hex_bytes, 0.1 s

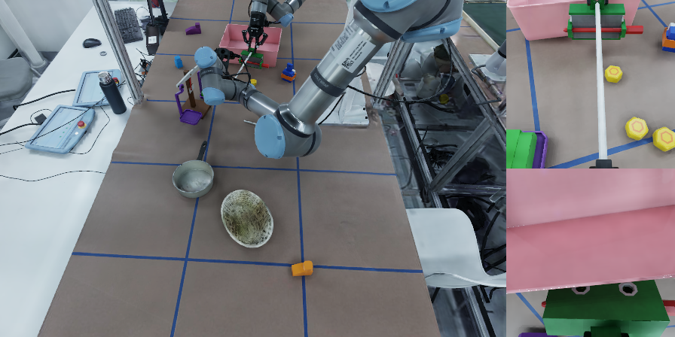R -5 882 1399, -18 78 -60, 95 -2 -31, 29. L -110 871 1101, 19 83 53, 94 0 -33, 15. Camera 1015, 0 81 59, 100 0 0

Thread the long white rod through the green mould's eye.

800800800800800800FFD83880381C800800800FFF
